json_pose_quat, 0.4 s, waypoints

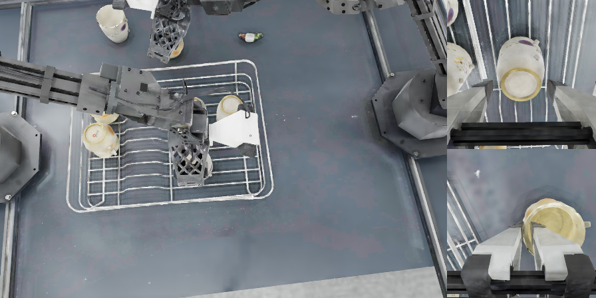R 222 85 60, 13 31 -94, 92 -38 0, 7. L -60 39 92, 0 0 -100, -100 8 0, 61. Camera -298 -9 794, 33 -2 -94, -11 -99 -2
{"right": {"position": [0.222, 0.085, 0.060], "rotation": [0.097, -0.819, -0.547, -0.143], "gripper": 0.007}, "left": {"position": [-0.060, 0.039, 0.092], "rotation": [0.001, -0.679, 0.734, -0.002], "gripper": 0.061}}

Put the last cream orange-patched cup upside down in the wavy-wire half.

{"right": {"position": [0.185, 0.059, 0.212], "rotation": [0.219, -0.762, -0.535, -0.290], "gripper": 0.000}, "left": {"position": [-0.055, 0.040, 0.181], "rotation": [-0.191, -0.652, 0.715, -0.166], "gripper": 0.062}}
